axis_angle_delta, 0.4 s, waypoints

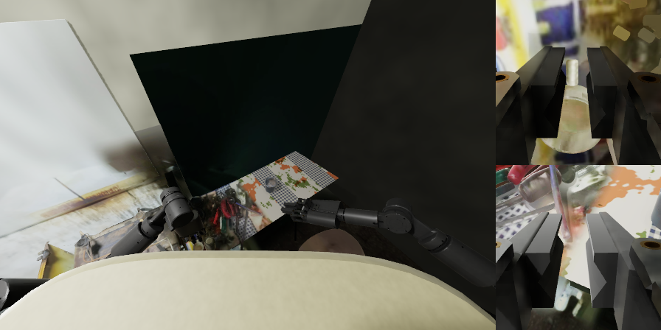R 459 -159 148, 44 69 -58, 85 -53 0, 14. L 381 220 15, 0 0 -100, 42 -91 0, 13. Base. Camera 115 -1 771, 68 0 -73, 0 -100 0

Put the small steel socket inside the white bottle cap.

right position: 0.0 0.0 0.0; gripper: 1.5
left position: 0.2 -0.1 0.0; rotation: -0.13 -0.61 0.78 0.2; gripper: 0.2
base: 0.0 0.0 -0.2
